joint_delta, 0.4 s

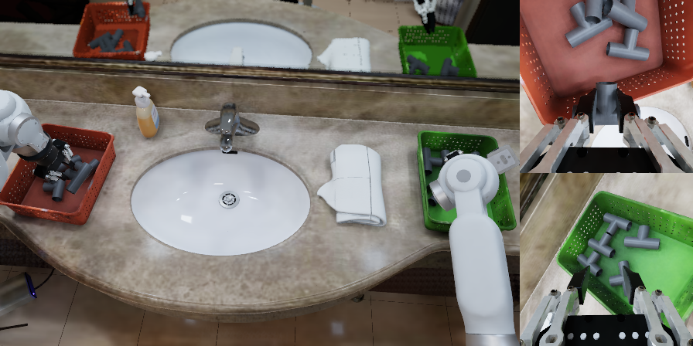R joints -28 64 19 79 88 -23 69, 686 -433 141, 61 -32 -72, -75 -52 -40, 46. L joints -2 -36 26 -60 -153 20 -74, 613 486 115, 27 4 -96, 91 -33 24, 23. Camera 63 -14 1001, 55 5 -83, 8 -100 0

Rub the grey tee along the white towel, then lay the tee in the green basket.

R502489487500509508500499 L557539438479435559555477
